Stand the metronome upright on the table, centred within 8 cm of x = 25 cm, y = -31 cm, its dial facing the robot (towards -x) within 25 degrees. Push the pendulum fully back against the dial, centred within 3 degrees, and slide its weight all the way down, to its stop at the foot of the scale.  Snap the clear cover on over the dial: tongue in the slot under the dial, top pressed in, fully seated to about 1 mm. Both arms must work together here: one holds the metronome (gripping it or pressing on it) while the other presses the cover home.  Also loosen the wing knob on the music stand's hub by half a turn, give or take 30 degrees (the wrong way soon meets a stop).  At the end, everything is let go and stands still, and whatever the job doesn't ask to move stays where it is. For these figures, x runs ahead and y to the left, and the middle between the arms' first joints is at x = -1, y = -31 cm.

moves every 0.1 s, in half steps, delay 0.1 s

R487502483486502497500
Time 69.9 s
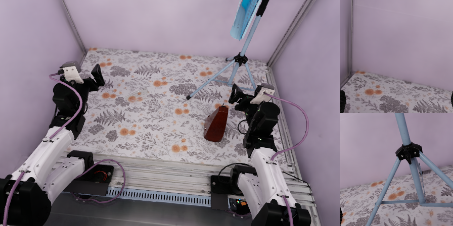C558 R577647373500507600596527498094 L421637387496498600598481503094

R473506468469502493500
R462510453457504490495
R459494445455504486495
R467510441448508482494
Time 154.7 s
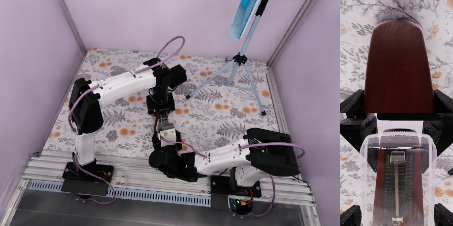C558 R496672340479522595598497522060 L493675358500600499598500520057

L502492500
L502494502
L502492502
L502494502
L500494500
L502494502
L500494500
L502494500
L502494498
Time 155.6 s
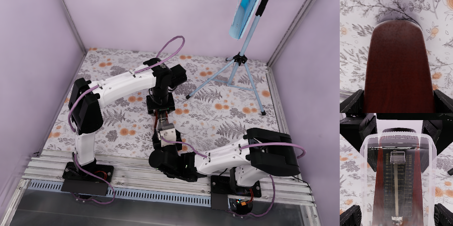C558 R496672340479522595598497522060 L493675358500600500598500520057

L502496498
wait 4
R500502504 L502502500
R499504510
R499504512 L502504500
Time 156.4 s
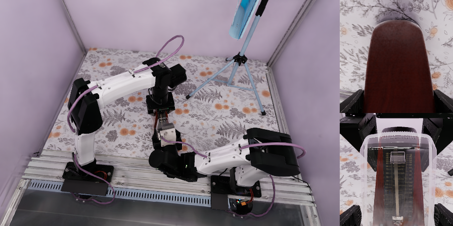C558 R496672341480521596598497522060 L493674358501600500598499520057

R497510512 L500506500
R495516512 L500508498
R495520508 L500508498
R494524504498494496490 L500508498
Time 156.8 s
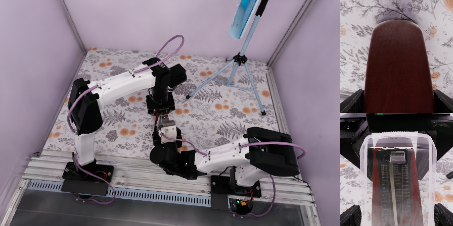C558 R497670343481519596598500519060 L493674358501600501598499520057

R494526499498494494490 L498508496
R494526497496492494490 L496508496
R496530496495494492490 L496508496
R498530494495494492490 L496508496
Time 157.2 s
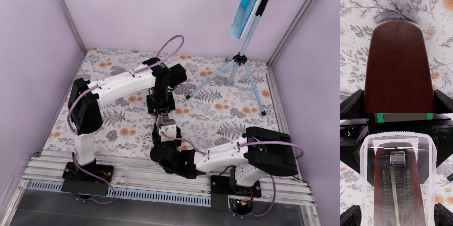C558 R496670344481519596598501519060 L494674358501600501598499520057

R498528496495494492490 L496508496
R500520496498496494490 L498504496
R498508498 L498504498
L498504498
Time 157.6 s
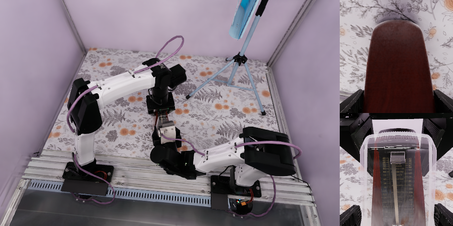C558 R496673344480521596598498521060 L494675358501600501598499520057

L498504498
L498504498
L498504498
L498504500
L500504500
L500504500
L500504500
hold
R501506508
R499512514502500498490
R499512514
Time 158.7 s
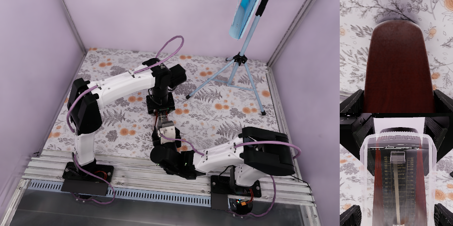C558 R496674344480521596598498521060 L493675358501600501598499520057

R499512514
R495506514
R495504512
R495506512498498500490
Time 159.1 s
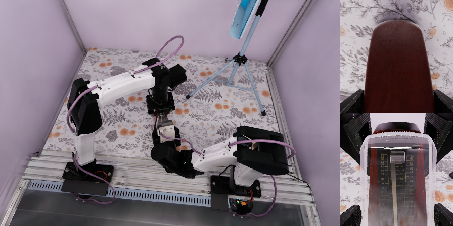C558 R496675346481520596598496521060 L493675358501600501598499520057

R495506512
R495506512494498499490
R495506514490498499490
R495506510492498497490
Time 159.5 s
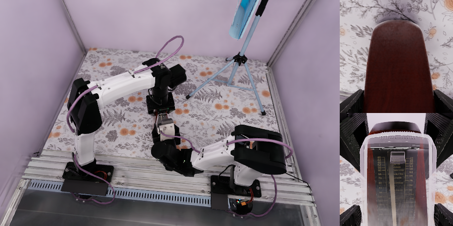C558 R496676348481521596598497521060 L493675358501600501598499520057

R495506506492498497490
R497506506494498497490
R499504506494498499490
R499504506494498499490
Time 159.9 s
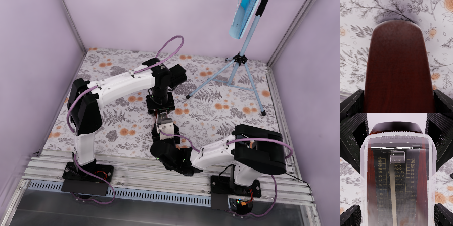C558 R495676348481522596598496520060 L493675358501600501598499520057

R499504506494498499490
R498504504494498499490
R498504502
R500504500
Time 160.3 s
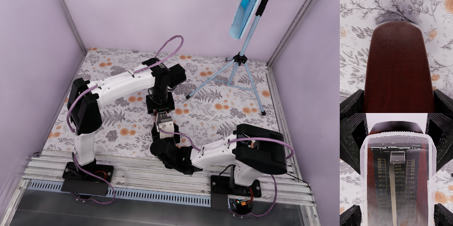C558 R495676349480523595598496521060 L493675359501600501598499521057

R500504500
R500504498
hold
hold
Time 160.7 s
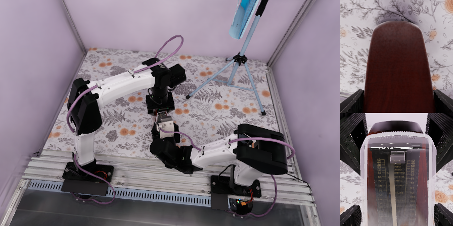C558 R495676349480524595598497521060 L493675359501600501598499521057

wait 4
R500504502498500498490
R498504504496500496490
R499504506494500497490
R497504508492498497490
R499504510490498497490
R497504512490498497490
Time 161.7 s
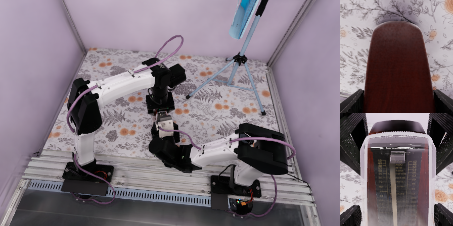C558 R495676350481527594598496521060 L493675359501600501598499521057

R497506514488500497490
R497506516488500497490
R498506518488500497490 L502500496
R498504518488498497490 L501500494
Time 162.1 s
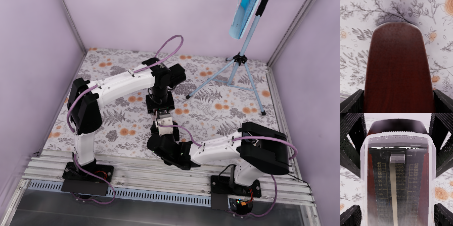C558 R495676351481531593598496521060 L493675359501600502598499521057

R497504514492498497490 L501500492
R499504512494498497490 L503500490
R499504510 L503500488
R499504510 L503500488
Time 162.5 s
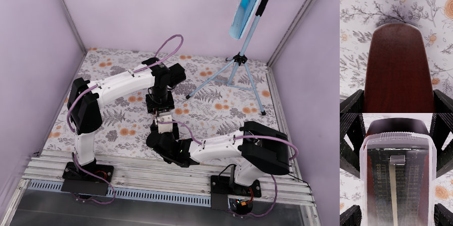C558 R494676352481534592598496521060 L493675360500600503598499521057

R499504508 L503500488
R499504510 L503500488
R499504508 L503500488
R499504510 L503500488
R499504510 L503500490
R499504508 L503500490
R499504508 L503500490
R499504508 L503500490
R499504510 L501500490
R499504508 L501500490
R499504508 L501500490
R499504510 L501500490
R499504510 L501500490
R499504508 L501500490
R499504508 L501500492
R499504508 L501500492
R499504510498498498517 L501500492
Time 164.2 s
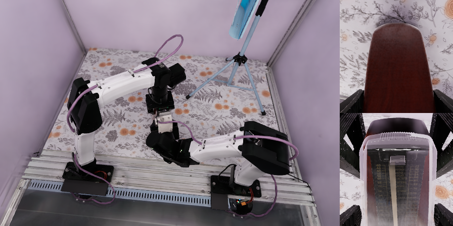C558 R494676352481535592598496521060 L493675360500600503598499521057

R499504510498498498517 L501500492
R499504508498498498516 L501500492
R496494504 L497500506
R494490502 L490500527508492501490
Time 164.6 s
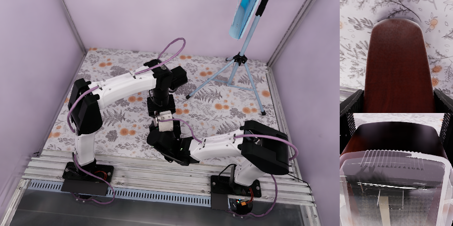C558 R495678353481538591597495522075 L494675355501600497598499517057

R494490502 L490500527508492501490
R497484482 L490500527508492501490
R501478462504500506500 L492500525508492501490
R507472445502502506500 L494500523508494501490
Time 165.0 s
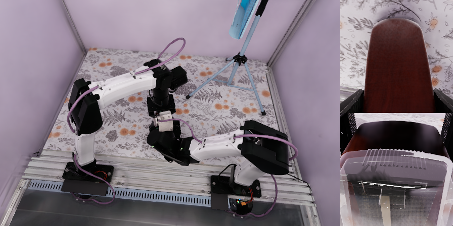C558 R495679352481538590597495523075 L494675355501600497598499517057

R517464434505506508500 L494500523508494501490
R529458437507510509500 L494500521508494501529
R529456439507512511500 L494500523508494501529
R531456443507514509500 L494470521512494497523
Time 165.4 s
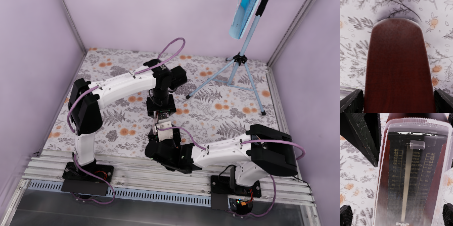C558 R494677342477539589596495527075 L494675356502600497598499518072

R532456449509516509500 L497438516515498493500
R531460463509516509500 L501430512517500491500
R531466481509514507500 L503408512522500480500
R528470498511514507500 L499404508526500476500
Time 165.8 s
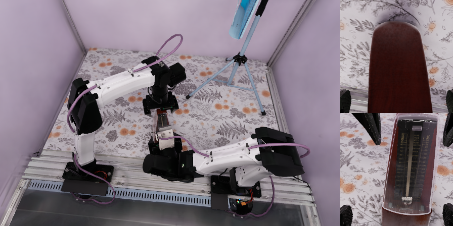C558 R495675334477540589596497526075 L494672357503600498598497520084

R522468504511512507500 L497404506526500474500
R516466503511510509500 L499422508524500480500
R512466503511508509500 L501438508521500482500
R512464503511508509500 L505450512519500484500
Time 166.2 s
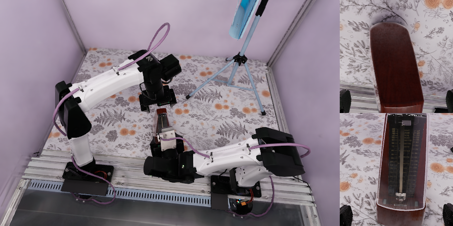C558 R497675333479540589597496524075 L493662356513599505597486520084

R508468503511508507500 L505452512519500484500
R506476501508506505500 L505450512521500484500
R504490502506504501500 L503450510521500484500
L503454510519500484500
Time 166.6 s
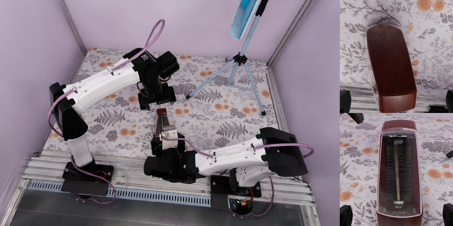C558 R498671334480535592598500521075 L493658357518598509596481519084

R502504500 L503458510519500486500
R500506500 L503460510517500487500
R500506500 L505466510515500489500
R500506500 L503472510513500491500
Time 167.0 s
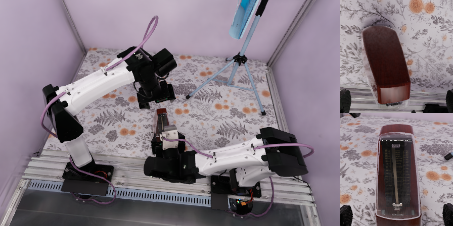C558 R498670334481534592598500520075 L493655357522597512595476519084

R500506500 L503476510513500493500
R500506500 L503478510511500493500
R500506500 L503478510511500493500
R500506500 L503476510511500493500
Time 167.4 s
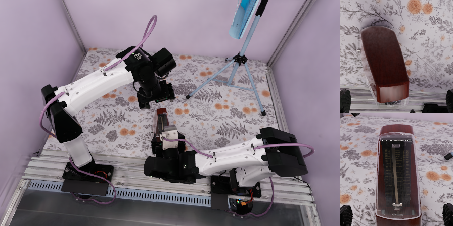C558 R498670334481534592598500520075 L493655357523597512595475518084

R500506500 L503478508512500495500
R500506500 L501484508510500497500
R500506500 L500492506506500500500
R500506498
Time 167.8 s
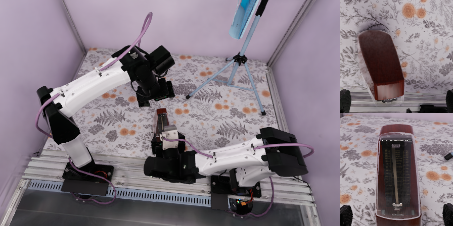C558 R498670334481534592598500520075 L493652358526595516594472518084

R500506500
R500506500
R500506500
R500504498
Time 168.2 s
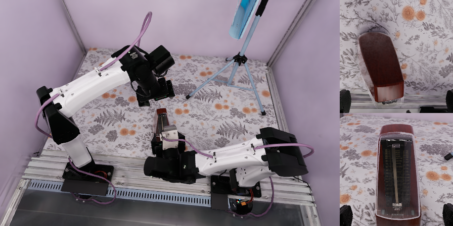C558 R498670334481534592598499520075 L493652358525595518594472518084

hold
hold
hold
hold
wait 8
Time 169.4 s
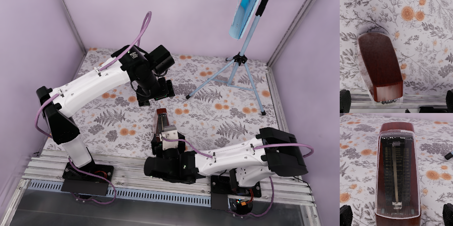C558 R498671334481534592598499521075 L493651358526595518594471518084

hold
hold
hold
hold
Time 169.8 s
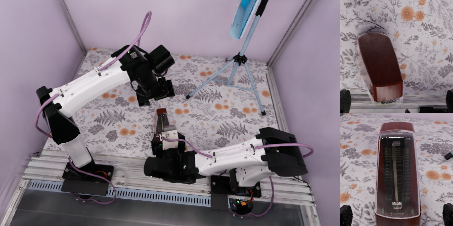C558 R498671334481534592598499521075 L493651358526595518594471518084

done
